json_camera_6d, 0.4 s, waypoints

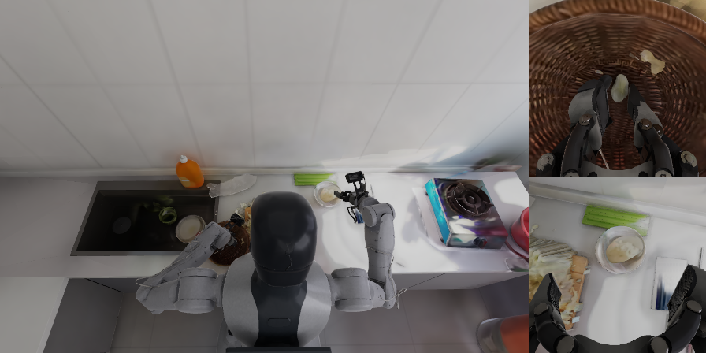R 380 59 1246, -21 -35 91, 97 -20 15, 121. L -162 326 1378, 18 31 93, 79 52 -32, 16. Camera 1379, 0 -53 -85
{"right": {"position": [0.380, 0.059, 1.246], "rotation": [-0.127, -0.916, -0.381, 0.968, -0.198, 0.152], "gripper": 0.121}, "left": {"position": [-0.162, 0.326, 1.378], "rotation": [0.584, -0.797, 0.153, 0.792, 0.519, -0.321], "gripper": 0.016}}

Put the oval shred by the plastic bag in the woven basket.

{"right": {"position": [0.380, 0.059, 1.246], "rotation": [-0.127, -0.916, -0.381, 0.968, -0.198, 0.152], "gripper": 0.121}, "left": {"position": [-0.163, 0.335, 1.389], "rotation": [0.586, -0.795, 0.160, 0.792, 0.520, -0.320], "gripper": 0.029}}
